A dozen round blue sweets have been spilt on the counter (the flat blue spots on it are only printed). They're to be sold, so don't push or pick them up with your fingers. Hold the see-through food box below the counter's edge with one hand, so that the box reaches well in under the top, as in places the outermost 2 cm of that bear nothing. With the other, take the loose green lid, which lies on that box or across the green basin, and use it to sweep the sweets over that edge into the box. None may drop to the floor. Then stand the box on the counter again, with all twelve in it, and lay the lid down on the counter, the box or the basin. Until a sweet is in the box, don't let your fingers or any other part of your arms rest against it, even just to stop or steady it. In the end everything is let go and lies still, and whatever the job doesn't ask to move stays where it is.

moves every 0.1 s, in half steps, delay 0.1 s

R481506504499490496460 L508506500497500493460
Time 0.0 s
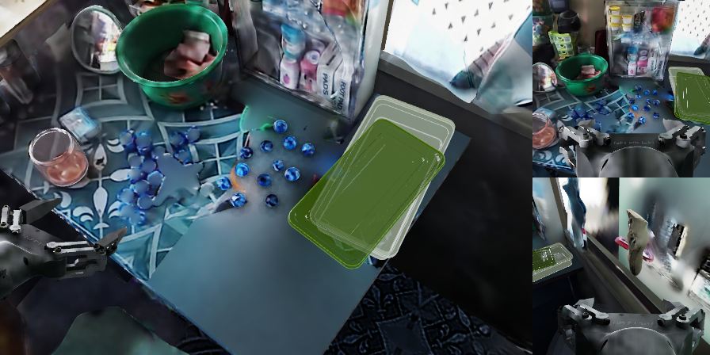C559 R668644318474558577595500532102e657609177 L438644326536557574590499457102e435610184

R461514508500482492460 L515514499496498489460
R430524513499468487466e533456519 L524524501492496480460e490466500
R408532517496458483485e546448533 L534530501490496473467e485452501
R396540518495452478495 L540542496486496470479
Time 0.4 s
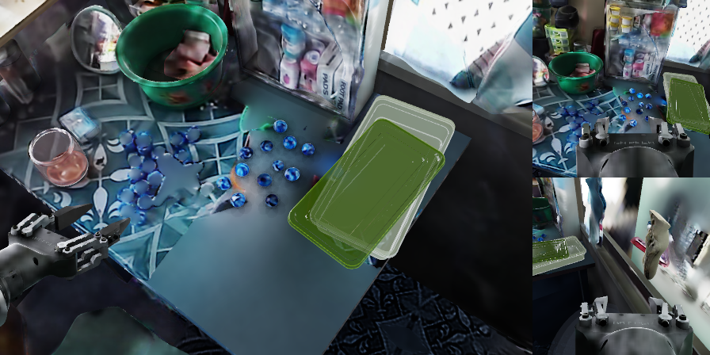C559 R658647320466561572588493547061e662605180 L443646326541555573590487459055e434608184

R389538519496448479500 L546546498485494466490
R385538518496446479500 L549546501485494464500e478474516
R387538520496446479500 L549544501486496462500e473460521
R387538520496448479500 L546552496483496464500
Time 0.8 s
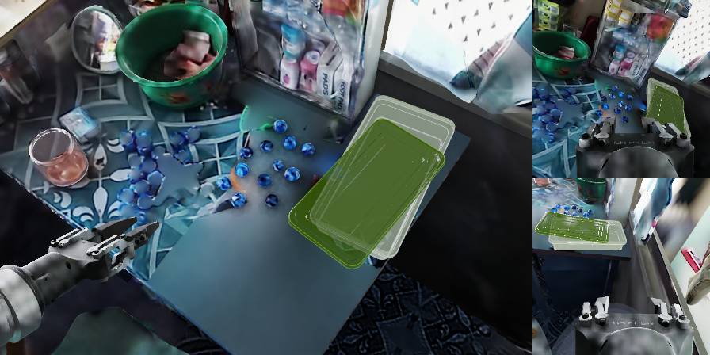C559 R637655325454569555563481576058e674599194 L453655326552550569585460465040e431603187

R387538518496448479500 L546550498485494464500
R391536521496448479500 L547546500485494464500e471480530
R394536524496448479500 L547546500485494464500e463472539
R402534528497448477500 L548552496483496464500
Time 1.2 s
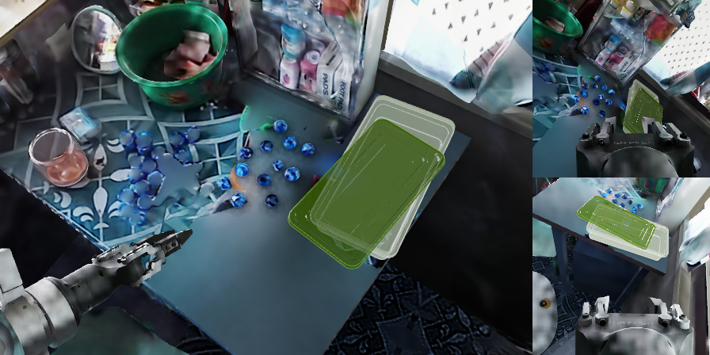C559 R615662329449578535527475593058e686595220 L463663326562541567571435473040e426601192

R409534531497448477500 L546550496484494462500
R412532538496448479500 L547546500486494462500
R417532541496448479500 L548548498485494464500e466506554
R422530546497448477500 L547548500485496464500e464506560
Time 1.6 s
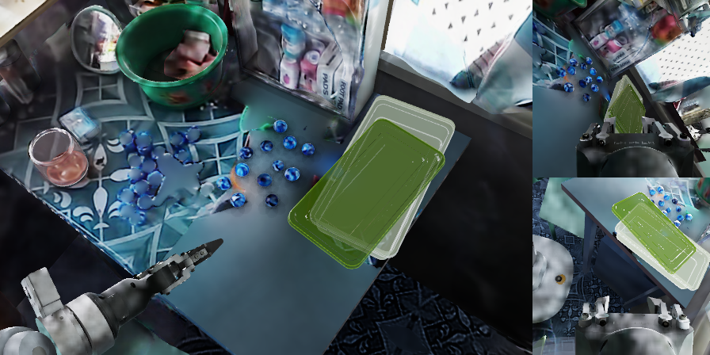C559 R597669336453587515486476596058e688591257 L474673326569529566551415484040e420603200

R426528549497450477500e435468676 L548550496483496464500
R430526556499450477500e417466664 L545548500483494464500
R438526560499450477500 L546548498485494464500
R437524562499450477500 L543546499486496468500
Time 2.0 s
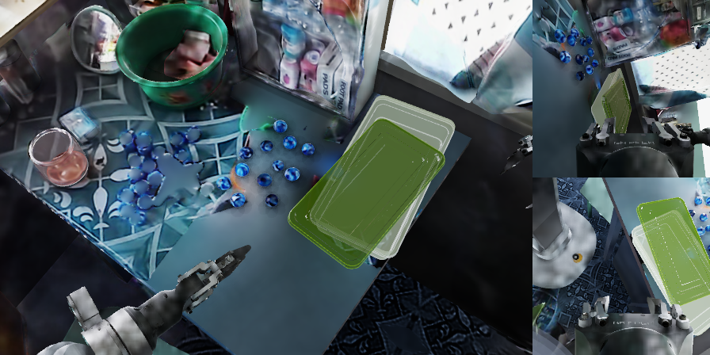C559 R582675345466594497447484584058e674586291 L484681326573516566526403496040e415608210

R437524564499452477500 L539544500488496471500
R442524561498456479500 L544542516493498478500
R447524556498460479500e372474587 L547550527493498484500
R452534549499472485500e385480565 L544544534495498493500
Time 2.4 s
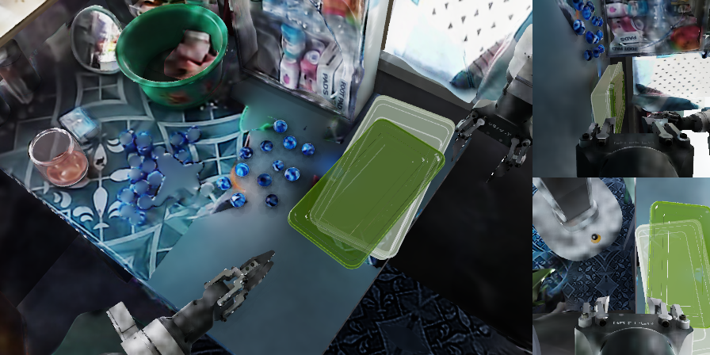C559 R569679357484598486420495560058e652584315 L493690328574507567507400503040e416621216

R458540550500480490500 L538538533
R473542539499492494500 L527524524
R478540524 L517518516e504522519
R491522512e476498509 L507510508e499508516
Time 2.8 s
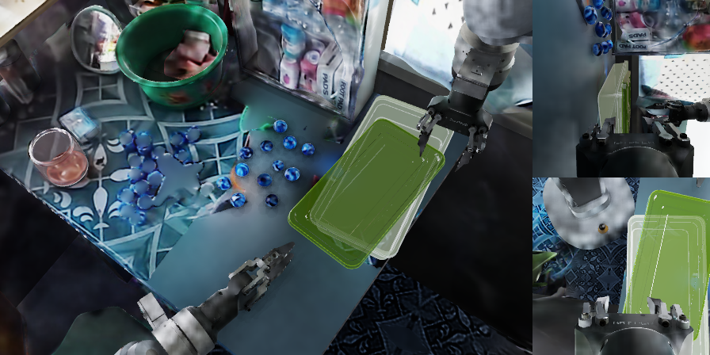C559 R561687365492598485413501549058e634583324 L501697334574507567505400504040e420632219

R497508503e489488504 L502504502
R503500505
hold
hold
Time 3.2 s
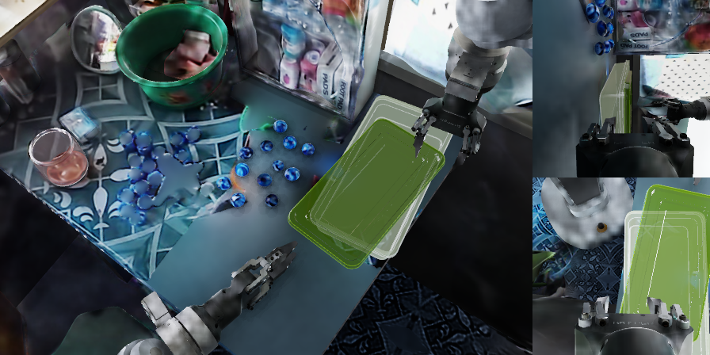C559 R561689366492598485413501550058e632583325 L501697334574507567505400505040e420633220

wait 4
L513502513
L525504526
L535502534
L539504535
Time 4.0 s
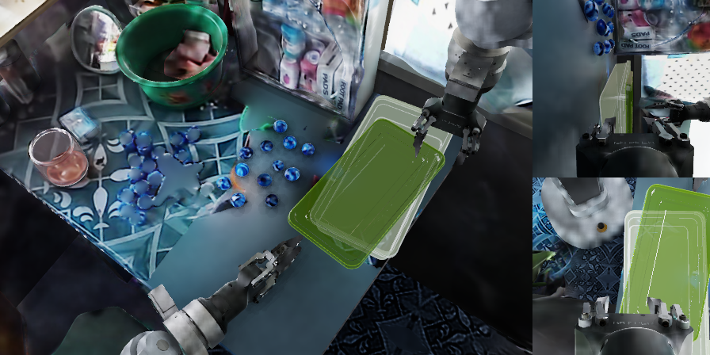C559 R561689366492598485413501550058e632583325 L504698338574507567506400505040e422636222

L535500528
L528500523
L516500510500500498460
L506500501500500498460
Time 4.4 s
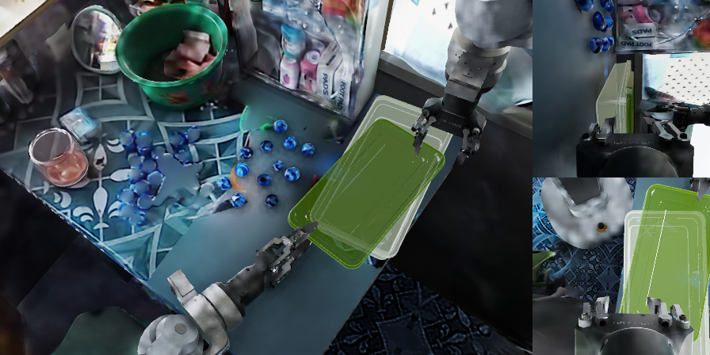C559 R561689366492598485413501550058e632583325 L510699344573507568505400504034e425642224

L502502498500500500472
L502502498500500500489
L502502498500500500489
L502502498500500500489e497496505
Le495496505
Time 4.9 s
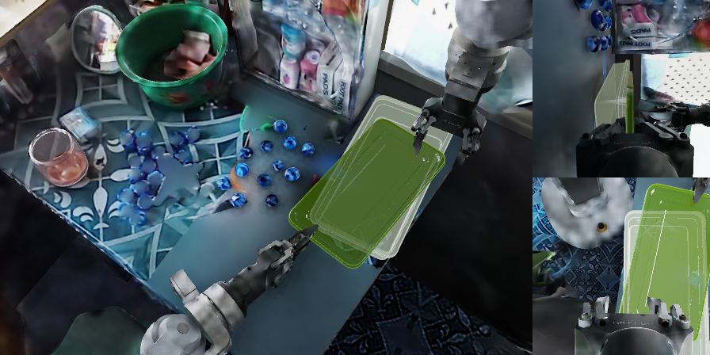C559 R561689366492598485413501550058e632583325 L511698344573506568504400504012e425643224

hold
hold
hold
L491490496503500497490
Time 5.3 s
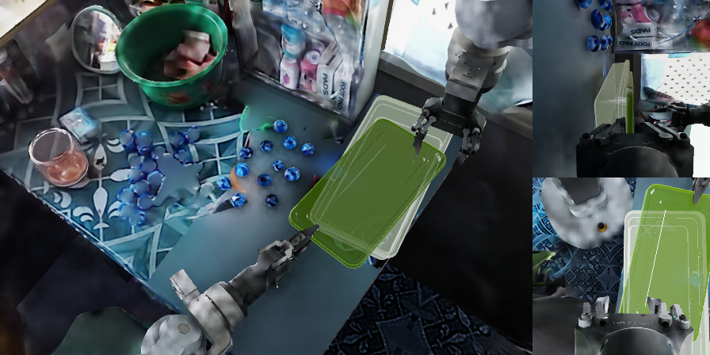C559 R561689366492598485413501550058e632583325 L511698344573506568504400504012e425642225

L483478494506500493490
L462470494510498500490
L446464494517498508490
Re494484501 L429456495521494515490
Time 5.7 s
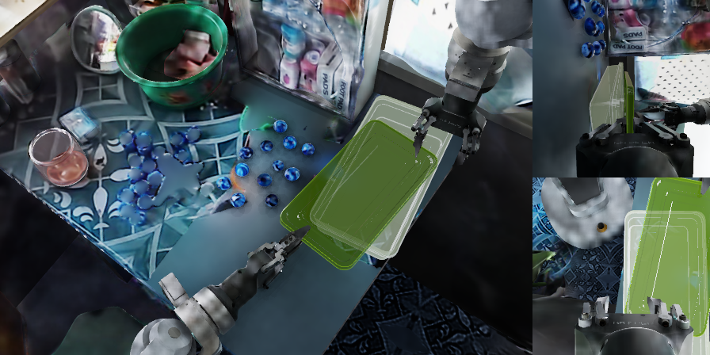C559 R561689366492598485413501550058e631583325 L506695342573502568504400499011e423638224

Re494482501 L419458495523492524490
R503498503 L418460502525494528490
L419458515527494528490
R497518495 L425462533528496531490e488472499
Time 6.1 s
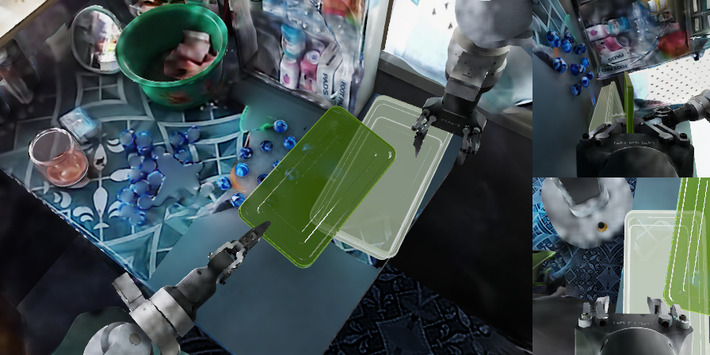C559 R561689366492599485413501550058e631582325 L489687342570503572523404482011e417627222

R495534493 L432468547526498530490e492486508
R495556485 L432466559528498531490
R493564484 L435468562528500531490
R495562485 L437470564528500531490
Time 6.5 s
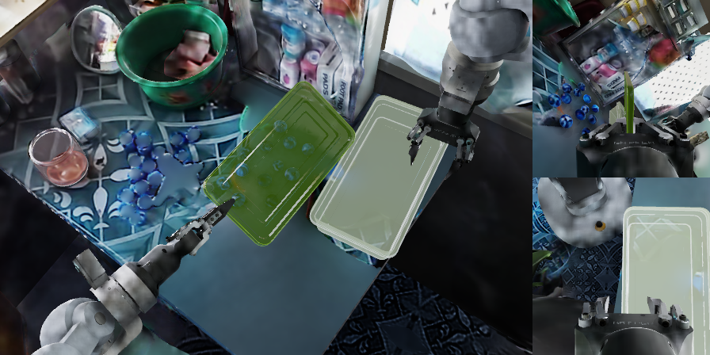C559 R559696365492599485413500549058e630585326 L475682351568506573544417465011e414623225

R496556489 L437476564526500532490
R498544491 L435480563526500532490
R498536491 L434482565528500531490e499516534
R499520496500502500460 L435490563526500530490e502524535
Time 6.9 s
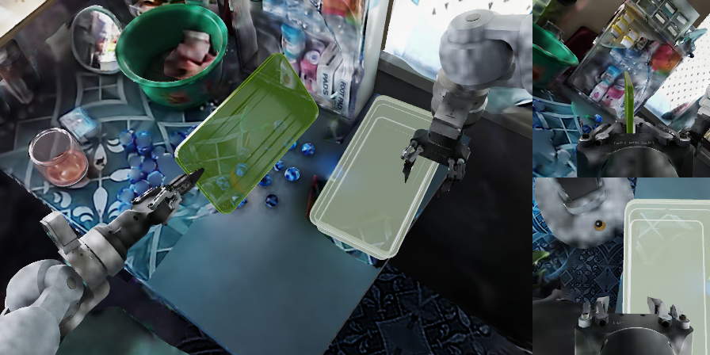C559 R558706363492599485413501549058e628590327 L462679364567509574562439451011e412623232

R500508498500502500460 L435494563524498530490
R502502500500500500460 L445496553521498525490
R502502500500500500471 L456494543516500520490
R502502498500500500484 L469496530512500513490
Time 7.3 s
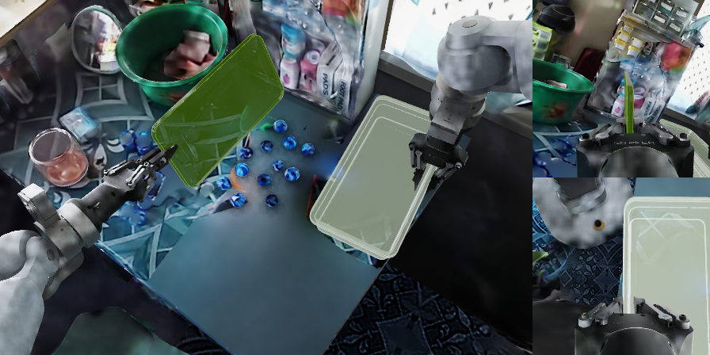C559 R558708363492599485413500550010e627591327 L450679376565511576573461443011e413627240

L477494522510500510490
L492496510505500505490
Re494492501 L499494504
Re494492501 L504494501
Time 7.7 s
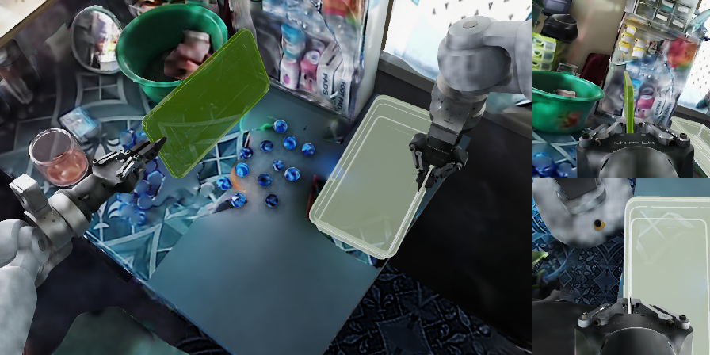C559 R558708363492599485413500550004e627591327 L446679379563512576575469442011e413628243

L504494499
L504494499
L504494499
L504494501
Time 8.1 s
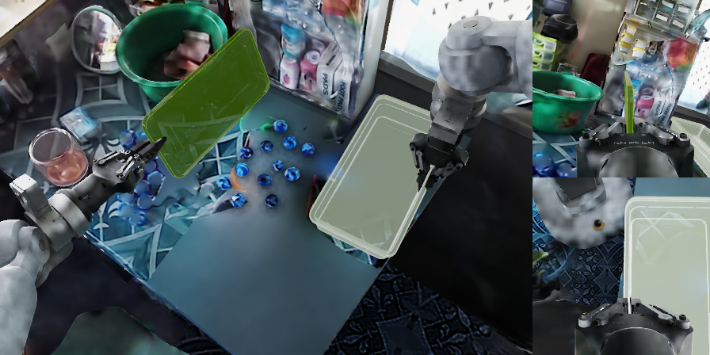C559 R558708363492599485413500550004e627590327 L446679379564511576575469442011e413628243

L502496500
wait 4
R504482491
R511462480
R520452465
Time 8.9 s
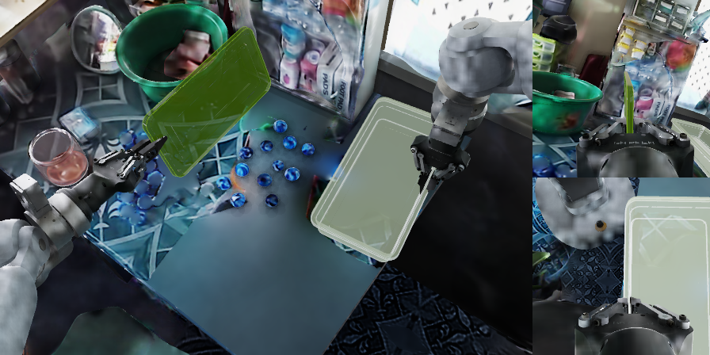C559 R559706361493598484413501549004e629588327 L446678379564511576575469442011e413628243

R526452455502504502496
R537470424500508502496
R545486406500510502496
R555496389500508500496
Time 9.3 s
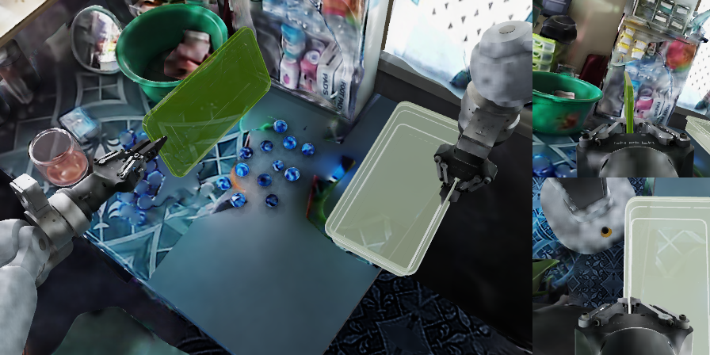C559 R566700349492599485415501553004e640582321 L446678379564511576575469442011e413628243

R556496385500508500496
R554496385500508502496
R553496389500510502496
R538516410500508502496
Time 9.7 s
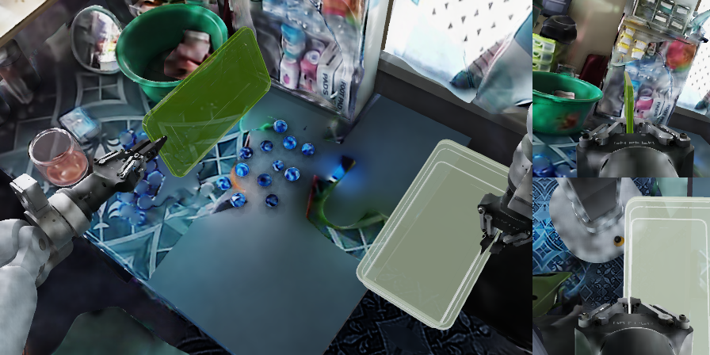C559 R578700326491599486419501559004e656580312 L446678379564511576575469442011e413628243

R525536432
R509572457498502500496
R498598473
R491614484e471570530
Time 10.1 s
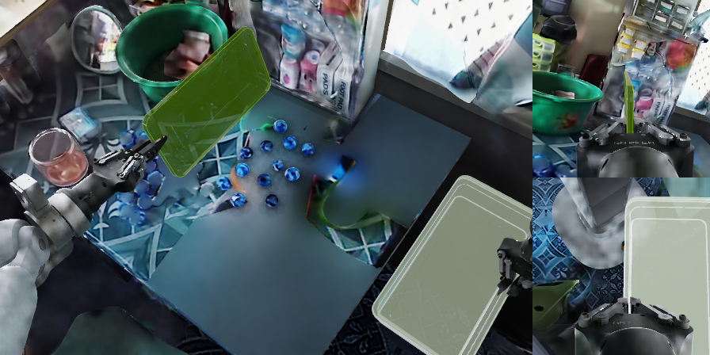C559 R582711314490599486421501561004e661585308 L446678379564511576575469442011e413628243

R493620486
R490600492 L502510498
R488578499 L505520497
R470544524e442508539 L505528495
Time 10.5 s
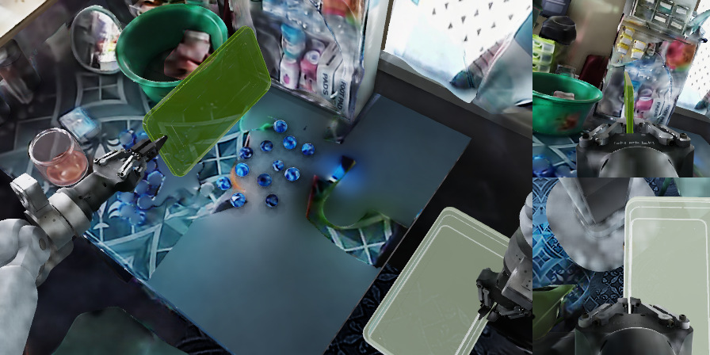C559 R580732311490598485421501561004e654598314 L446678379564511576575470441011e413628243

R457520538e431490544 L503530495
R444500559 L503528497
R438496560 L503530497
R444494551 L503526497
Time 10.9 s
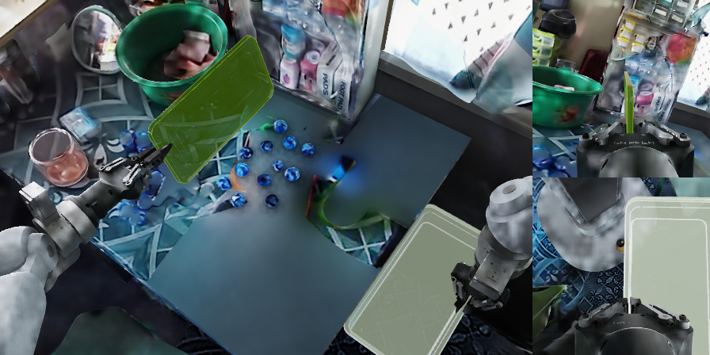C559 R572736317491598485421502561004e642599321 L447684379564511576575469441011e415632243

R457494538e450482522 L502524498
R479496522e466480515 L502514498
R494496517 L500508498
R500500508 L500504500
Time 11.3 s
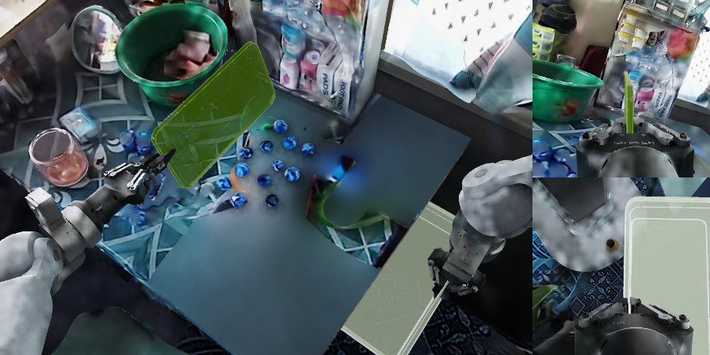C559 R565736322491598485421502561004e634598325 L448687378564511576575469441011e416634244

R496498507 L500504498
R497498505 L500504498
R497498503 L500504498
R497498503 L500504500
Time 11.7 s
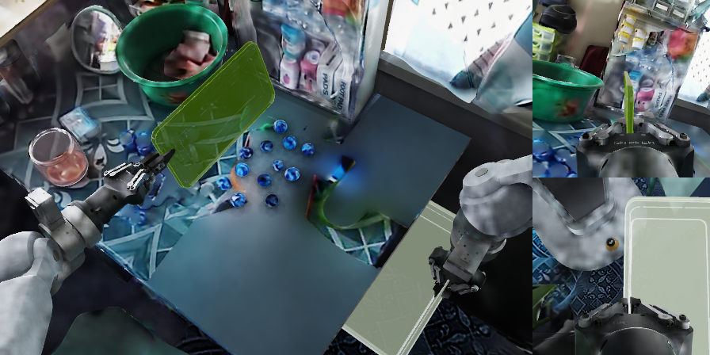C559 R565736323491598485421502561004e634598325 L448687378564511576575469441011e416634244

hold
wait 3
L500504500
L500508500
L500510498
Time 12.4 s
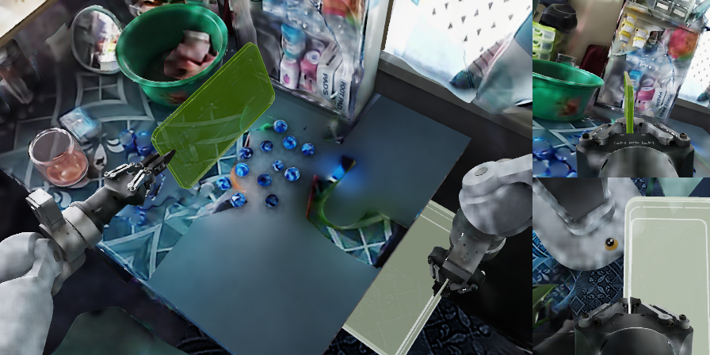C559 R565736323490599486421501561004e634597325 L448688378564511576575469442011e416634244

L500508500
L500508500
L500508500
L500508500
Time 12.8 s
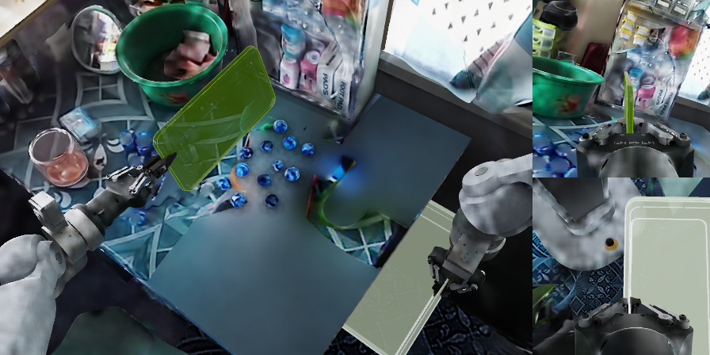C559 R565736323490599486421501561004e634597325 L448689378564511576575469442011e417636244

L500508500
L498512500
L498514500
L498514498
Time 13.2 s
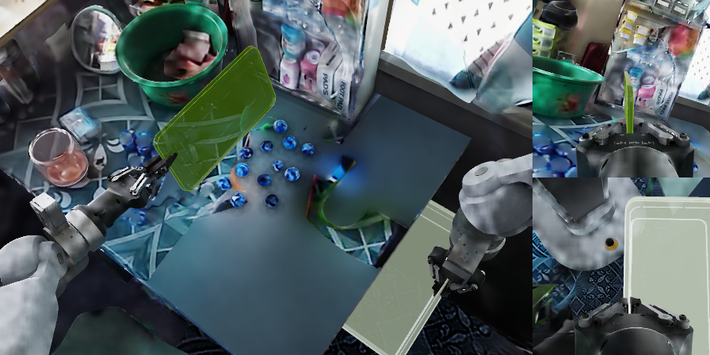C559 R565736323490599486421501561004e634597325 L448690379564510576575469441011e418637245

L498514498
L498518498
L500500500500500500490
L500500500
